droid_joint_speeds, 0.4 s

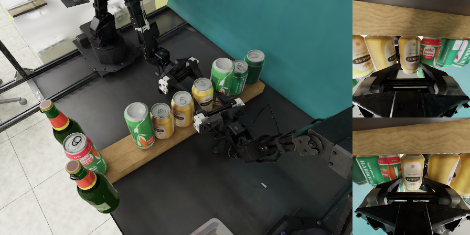R joints -11 20 47 1 -62 -179, 94 3 117, 20 97 -9, -98 21 2, 63. L joints 18 17 58 13 -70 176, 95 48 121, 12 -99 -9, 99 12 -2, 61. Camera -245 -313 699, 32 45 -83, 79 -62 -3

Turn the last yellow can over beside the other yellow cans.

[0.00, -0.14, 0.11, -0.01, 0.02, -0.02, 0.00, 0.03, -0.13, 0.08, 0.04, 0.05, -0.03, 0.00]
